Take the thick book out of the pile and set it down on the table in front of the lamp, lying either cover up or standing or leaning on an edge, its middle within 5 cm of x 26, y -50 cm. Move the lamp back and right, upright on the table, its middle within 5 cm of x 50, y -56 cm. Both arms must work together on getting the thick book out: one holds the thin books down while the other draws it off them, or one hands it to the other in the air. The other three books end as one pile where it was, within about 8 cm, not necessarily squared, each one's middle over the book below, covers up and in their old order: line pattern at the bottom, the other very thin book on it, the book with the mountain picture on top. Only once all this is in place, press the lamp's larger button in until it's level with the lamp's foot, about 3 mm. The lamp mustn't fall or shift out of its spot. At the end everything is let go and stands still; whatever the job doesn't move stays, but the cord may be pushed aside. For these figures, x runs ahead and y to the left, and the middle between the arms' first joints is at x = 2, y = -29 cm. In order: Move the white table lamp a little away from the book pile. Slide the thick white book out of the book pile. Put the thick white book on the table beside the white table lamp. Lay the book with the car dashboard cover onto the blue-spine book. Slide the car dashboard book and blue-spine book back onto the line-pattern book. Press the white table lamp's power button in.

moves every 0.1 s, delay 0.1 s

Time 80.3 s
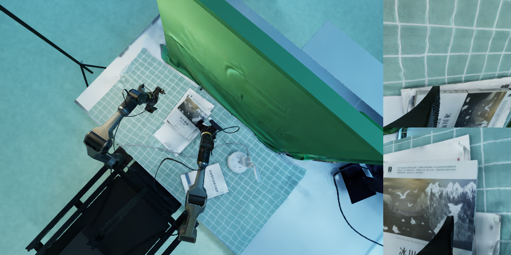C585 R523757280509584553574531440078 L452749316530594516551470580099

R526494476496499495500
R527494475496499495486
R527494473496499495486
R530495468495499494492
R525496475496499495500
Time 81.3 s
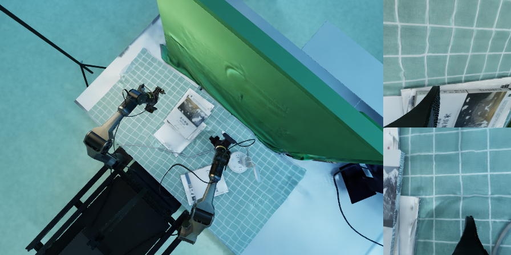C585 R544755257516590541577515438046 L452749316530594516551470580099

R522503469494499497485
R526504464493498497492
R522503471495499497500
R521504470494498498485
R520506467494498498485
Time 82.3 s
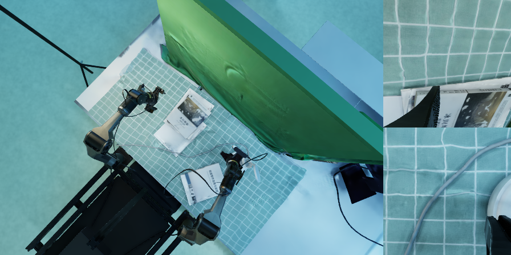C585 R560758234518594528579503439003 L452749316530594516551470580099

R509505482497499499500
R509503486
R507502489499499499500
R507501491
R506501492499499499500
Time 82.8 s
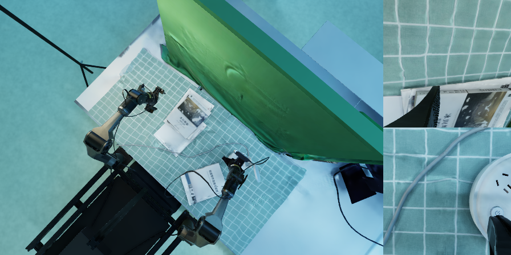C585 R563760227517595524580501440000 L452749316530594516551470580099

R506501492
R506502492499500499500
R505502494
R504501497
R503500498
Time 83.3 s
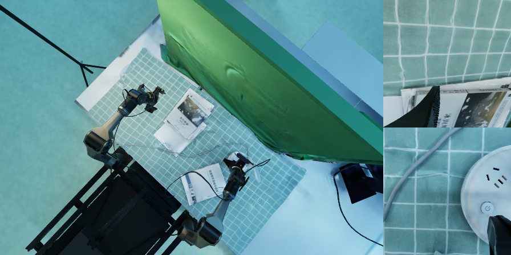C585 R564761224517596523580500440000 L452749316530594516551470580099

R502500499
R502499499
R503499500
R503499500
R503500500
R502500500
R503499500
R503499500
R502499500
R502499500
R503500500
R502499500
R502499500
R503499500
R503500500
R502499500
R502499500
R503499500
R502500500
R502500500
R502499500
R502499500
R502500500
R505506503
R506512505
R507514506
R506516504
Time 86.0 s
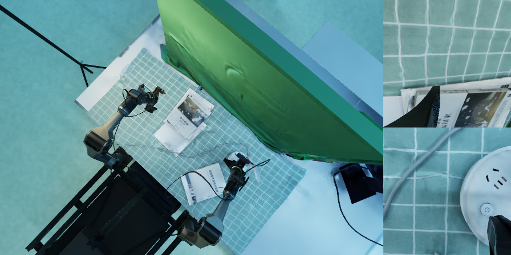C585 R565762224518596523580500440000 L452749316530594516551470580099

R504516503
R504512503
R503513501
R502515500
R501514499
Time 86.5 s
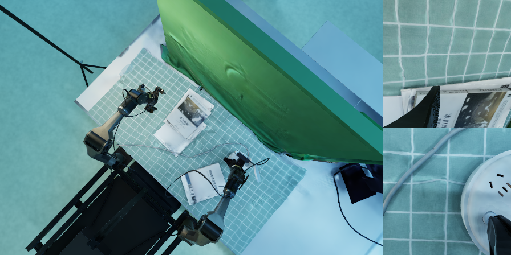C585 R566765226518595524580500440000 L452749316530594516551470580099

R501515499
R501515499
R501513499
R501511499
R500510499
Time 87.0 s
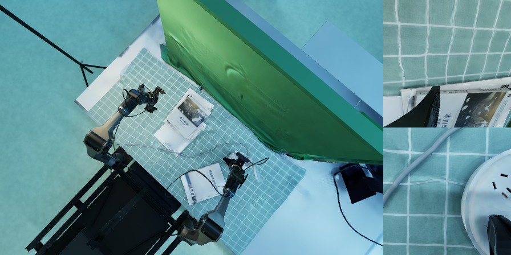C585 R566768226519595524580500440000 L452749316530594516551470580099

R500509499
R500508498
R500508498
R500508498
R500508498
R500508498
R500508498
R500508498
R499507498
R499507498
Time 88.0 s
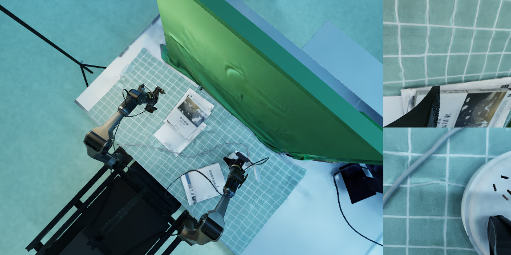C585 R566768226519595525580499440000 L452749316530594516551470580099

R499507497
R499494497
R498480496
R490469485498500501531
R483457476499500500531
R477452468500500499540
R474454463500500499539
R478466467500500500540
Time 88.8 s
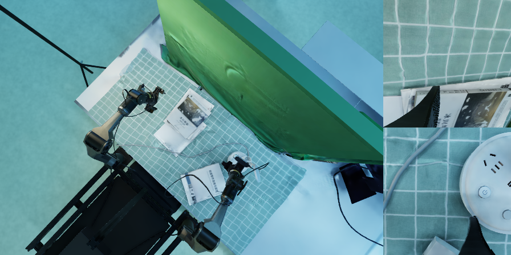C585 R560757219518596523580500440047 L452749316530594516551470580099

R483477474500500500540
R489485481500500499529
R491488486500500500514
R493489489
R494489490
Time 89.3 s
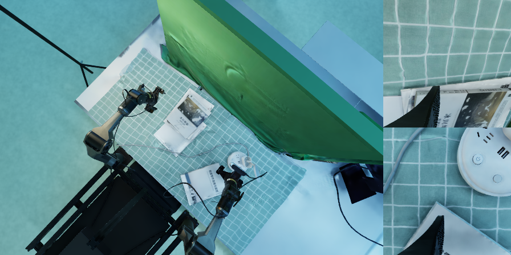C585 R555751210518596523580500440099 L452749316530594516551470580099

R494490490
R493490490
R493490491
R495491493
R497492495
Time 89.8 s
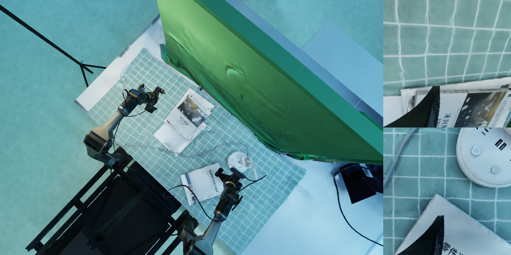C585 R553749207518596523580500440099 L452749316530594516551470580099

R498493497
R498493497
R498493497
R498493497
R498493497
R498494497
R499495498
R499497499
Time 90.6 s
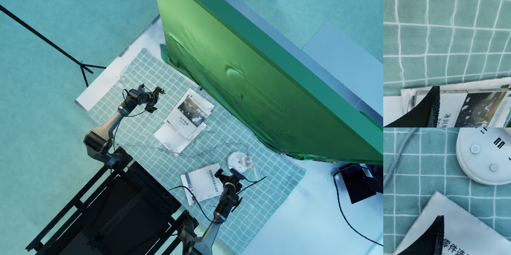C585 R552748207518596523580500440099 L452749316530594516551470580099

hold
hold
hold
hold
hold
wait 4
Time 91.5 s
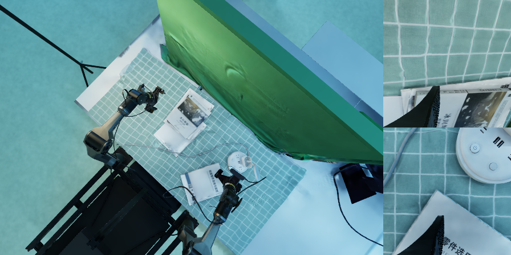C585 R552747206518596523580500440099 L452749316530594516551470580099

hold
hold
hold
hold
hold
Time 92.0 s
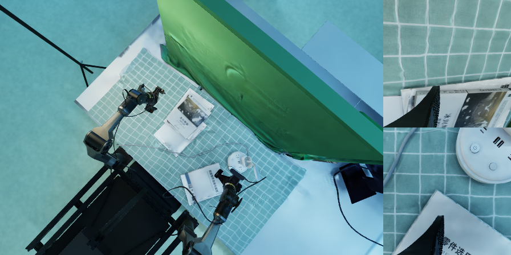C585 R552747206518596523580500440099 L452749316530594516551470580099

hold
hold
hold
hold
hold
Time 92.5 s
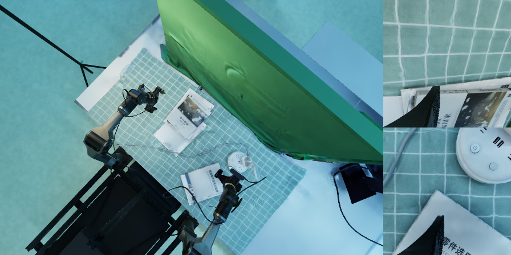C585 R552747206518596523580500440099 L452749316530594516551470580099

done
